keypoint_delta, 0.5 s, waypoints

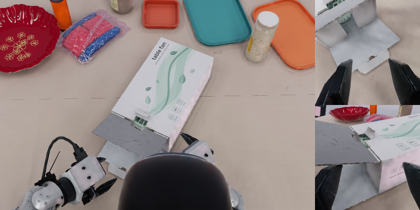R 34 721 340, -61 15 77, 78 1 62, 72. L -102 739 292, 63 52 58, 53 25 -81, 44. Camera 815, 1 85 53, 100 -1 0

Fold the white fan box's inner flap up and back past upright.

R517484553485461455411491442 L500500500498499504502501496
